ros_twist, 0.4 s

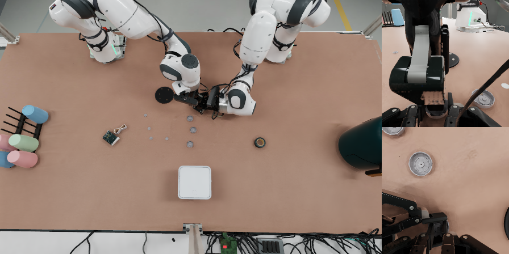R 327 10 25, 0 0 -100, -30 -95 0, 16. L 326 10 14, -29 -89 -35, -95 31 0, 35. Camera 855 22 1061, -33 -1 -94, -1 100 -1

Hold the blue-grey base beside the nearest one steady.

right_twist: {linear: {x: -0.001, y: -0.002, z: 0.004}, angular: {x: 0.00, y: 0.00, z: 0.00}}
right_gripper: {position: 0.031}
left_twist: {linear: {x: 0.000, y: 0.000, z: 0.000}, angular: {x: 0.00, y: 0.00, z: 0.00}}
left_gripper: {position: 0.000}
